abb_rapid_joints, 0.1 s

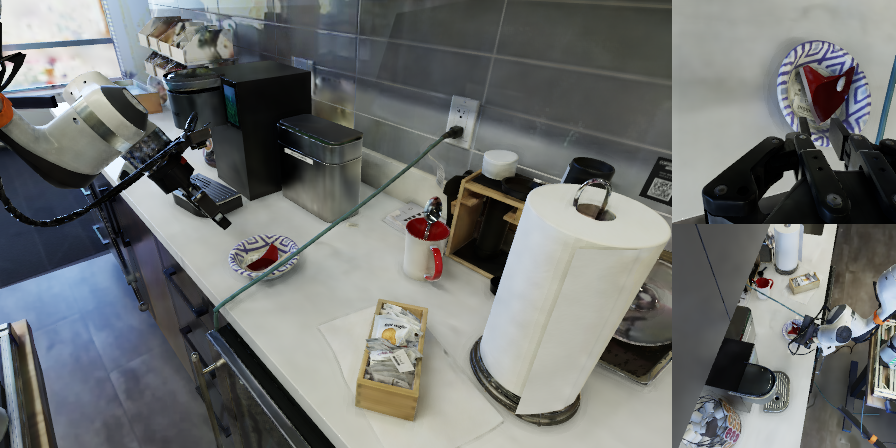R joints 9 -3 10 -147 -66 149 -103, 491 105 105, 47 -35 -81, -11 -94 34, 26. Camera 248 -577 540, 53 66 -54, 78 -62 1
MoveAbsJ [8.7,-3.4,10.4,-147.0,-66.1,148.8,-103.0], vmax, fine, tool0;
g_MoveTo 25.7;

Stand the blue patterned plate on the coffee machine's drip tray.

MoveAbsJ [6.6,-4.3,11.7,-150.7,-79.6,150.1,-112.3], vmax, fine, tool0;
g_MoveTo 25.0;
